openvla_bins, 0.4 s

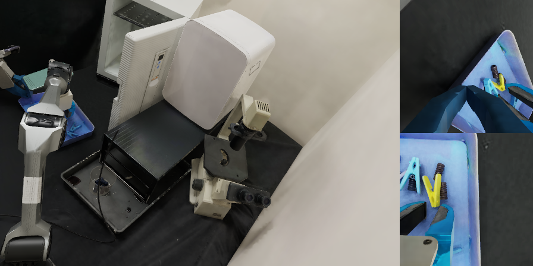R -556 -65 1101, -42 39 82, 75 -36 56, 23. L -675 -151 1071, 26 57 78, 96 -22 -16, 0. Camera 900, 35 -66 -67

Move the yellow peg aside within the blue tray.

128 126 127 129 128 128 32 128 128 128 128 128 128 0
